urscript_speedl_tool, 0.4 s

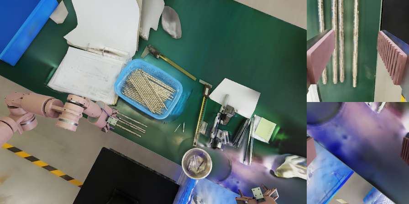R 381 911 -143, 14 95 28, 94 -22 27, 81. L -177 974 125, 18 98 -9, -43 0 -90, 44. Camera 1045, 0 98 22, 100 0 0

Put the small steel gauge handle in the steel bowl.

speedl(in_tool([0.000, 0.000, 0.000, 0.00, 0.00, 0.00]), a=5) # right
rq_move(0) # right
speedl(in_tool([0.006, 0.000, -0.025, 0.00, 0.00, 0.00]), a=5) # left
rq_move(114) # left
